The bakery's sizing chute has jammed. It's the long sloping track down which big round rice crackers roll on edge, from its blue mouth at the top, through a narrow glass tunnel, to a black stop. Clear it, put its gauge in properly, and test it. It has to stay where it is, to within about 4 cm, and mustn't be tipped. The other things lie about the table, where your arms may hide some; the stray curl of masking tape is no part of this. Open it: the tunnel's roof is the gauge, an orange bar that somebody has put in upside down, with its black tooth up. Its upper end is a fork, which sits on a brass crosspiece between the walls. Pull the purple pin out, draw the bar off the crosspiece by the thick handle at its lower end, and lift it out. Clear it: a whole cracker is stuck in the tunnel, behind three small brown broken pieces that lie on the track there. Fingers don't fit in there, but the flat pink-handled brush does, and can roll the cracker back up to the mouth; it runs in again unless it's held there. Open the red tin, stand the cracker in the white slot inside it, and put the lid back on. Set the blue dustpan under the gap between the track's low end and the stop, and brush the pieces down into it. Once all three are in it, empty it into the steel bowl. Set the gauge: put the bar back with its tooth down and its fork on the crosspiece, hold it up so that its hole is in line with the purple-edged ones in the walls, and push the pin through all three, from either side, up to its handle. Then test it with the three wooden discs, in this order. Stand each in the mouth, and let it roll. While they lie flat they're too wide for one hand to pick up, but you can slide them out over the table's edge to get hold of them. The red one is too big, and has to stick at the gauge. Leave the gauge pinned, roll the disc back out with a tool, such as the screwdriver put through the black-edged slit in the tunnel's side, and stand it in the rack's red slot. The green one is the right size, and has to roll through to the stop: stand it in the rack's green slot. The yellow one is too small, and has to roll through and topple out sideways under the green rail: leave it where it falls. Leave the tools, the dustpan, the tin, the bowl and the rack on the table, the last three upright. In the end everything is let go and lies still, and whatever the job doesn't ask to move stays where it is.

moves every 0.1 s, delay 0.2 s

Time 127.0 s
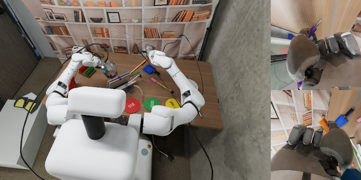C553 R531704492559556558558521421018e577682366 L451741470479596519588509547012e383688392

L532446490498507502490e511469520
L530447488498506503490
L531449485498506503490
L533450481499506503490
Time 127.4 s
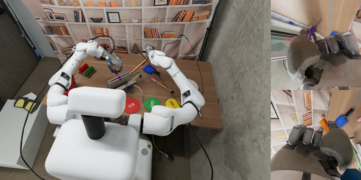C553 R531704492559556558558521421018e577682366 L462721465478596516591514538012e388678400

L534453477499505503490
L534454475499504503490e506466511
L534458471499503503490e503464510
L530459470501502504490
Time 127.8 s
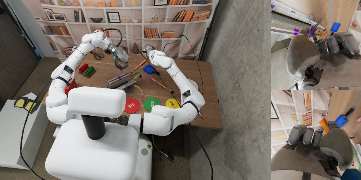C553 R531704492559556558558521421018e577682366 L476704455476596512593519531012e393669405

L525468471502501503490
L524477471502501502490e501477503
L521483472501500503490e499474503
L511487484502499503490
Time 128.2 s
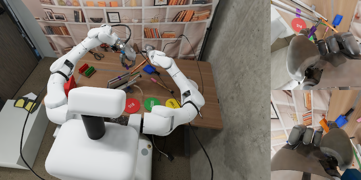C553 R531704492559556558558521421018e577682366 L486691443473595512592523531012e394659407

L508491487503499502490
L509497483502497501490
L511498479502497502490e494480499
L511498479502498502490e494474499
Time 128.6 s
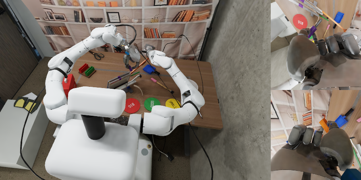C553 R531704492559556558558521421018e577682366 L491688436469594514591525534012e393653408

L507503478505495503490
L506510475507493503490
L501524475508493503490
L496532480508492502490e488499496
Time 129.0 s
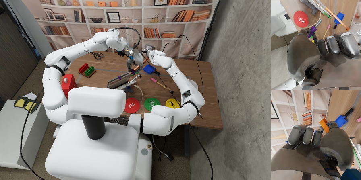C553 R531704492559556558558521421018e577682366 L495689428465592516587525543012e391648407

L494528486505494501490e489494496
L490527493505495502490
L488529500507493501490
L486537497506493501490
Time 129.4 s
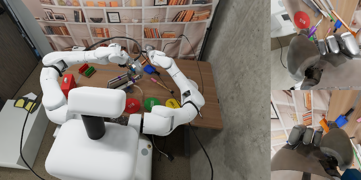C553 R531704492559556558558521421018e577682366 L493700423462590520582522553012e388650406

L491526495503496501490
L490525498502497501490e493502497
L489526503505496500490e492502496
L485529503505495501490
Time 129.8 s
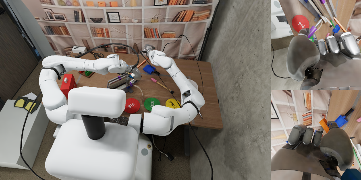C553 R531704492559556558558521421018e577682366 L490711422460589523577519561012e386653405

L492518500502497500490
L493515501501498500490
L493512505502498500490
L491514503502498500490
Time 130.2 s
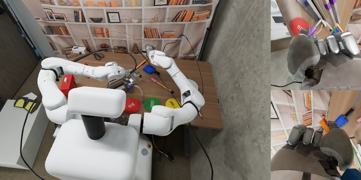C553 R531704492559556558558521421018e577682366 L486719424458587526574516565012e383655404

L495509502
L496504503e498493499
L496500506e497490500
L494497509
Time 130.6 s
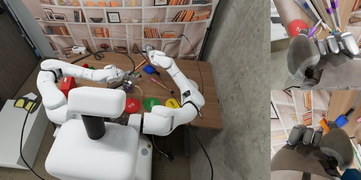C553 R531704492559556558558521421018e577682366 L483723424458587526573515566012e381657403

L494497508
L495499507
L495499507
L497499506
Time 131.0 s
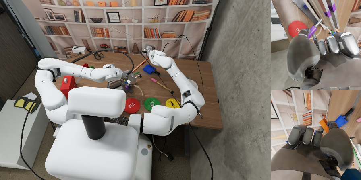C553 R531704492559556558558521421018e577682366 L481723427458587527573515567012e380654402

L499498504
L500498502
L501498501
L501498501
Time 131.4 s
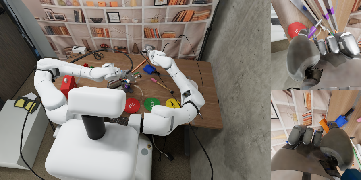C553 R531704492559556558558521421018e577681366 L480723428457587526573515567012e379654402

L501499501
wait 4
R499501496499496498490
R498503491498493497490
R498502493499495498490
R497500497
R492500494
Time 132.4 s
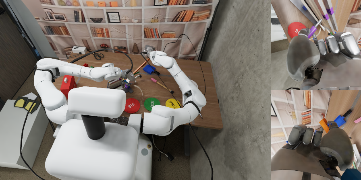C553 R531705490557555560563518424018e578681365 L480723428458587527573515567012e378654402

R487499490
R484500487
R483500487499499501490
R483507490495498506490
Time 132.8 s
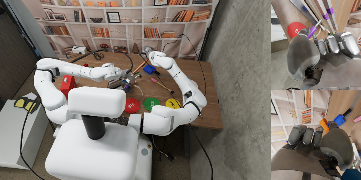C553 R528704487557555561563518424018e579681365 L480723428458587527573515567012e378654402

R485512493493498510490
R490515496492499511490
R490516496491498512490
R487517495491498513490
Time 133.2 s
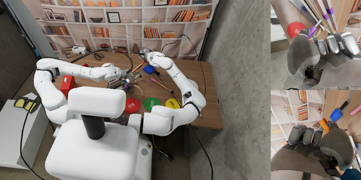C553 R522708483549566557563518424018e578682365 L480722428458587527573515567012e378654402

R487517494491498513490
R481517491491498512490
R479516489491498512490
R477516487491497512490
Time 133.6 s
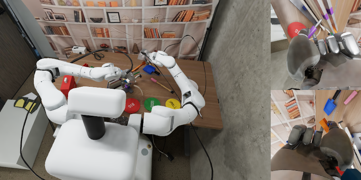C553 R517714480535580548562519424018e577683365 L480722428458587527573515567012e378654402

R478516487491497511490
R478515487491498511490
R480515488492498510490
R486511492495498507490
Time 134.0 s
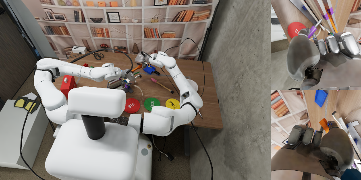C553 R508720475520590538562519424018e575685366 L480722428458587527573515567012e378654402

R487507492497499505490
R487506491497499504490
R486505492497499504490
R490503495498499503490
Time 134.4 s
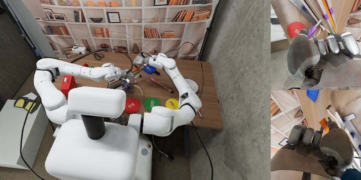C553 R503723472512594533561519423018e574687365 L480722428458587527573515567012e378654402

R492503495
R492502495498500502490
R491502494
R491501495499499502490
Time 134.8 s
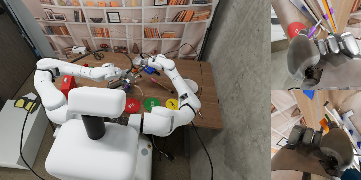C553 R500724470510595531561519423018e574688365 L480722428458587527573515567012e378654402

R491501494
R493501496
R495501497
R497500499
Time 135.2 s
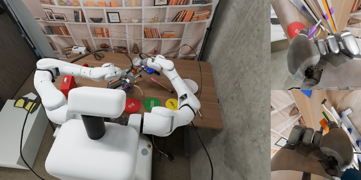C553 R498725468508595530562519424018e573689365 L480722428458587527573515567012e378654402

R498500499
R498500499
R498500499
R498500499
R498500499
R498500499
R498500499
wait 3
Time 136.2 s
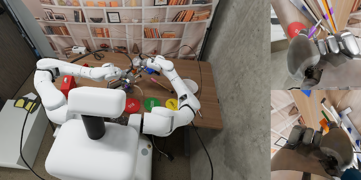C553 R498725468508595530562519424018e573689365 L480722428458587527573515567012e378654402

hold
R498499500499500502490
R497498499499499502490
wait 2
R498498499
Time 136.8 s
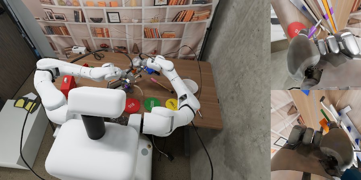C553 R497725467506596529562519424018e573690365 L480722428458587527573515567012e378654402

R496497497
R495498496
R495499495
R495500495
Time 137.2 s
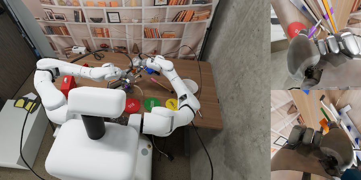C553 R495724466506595530562520424018e573690364 L480722428458587527573515567012e378654402

R494499495
R496500497
hold
hold
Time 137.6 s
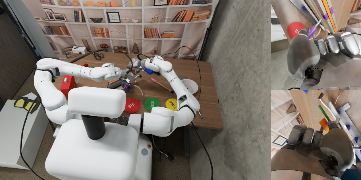C553 R493723465506595530562520424018e573690364 L480722428458587527573515567012e378654402

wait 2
L499498500501500501490
L498497501
L499498500
hold
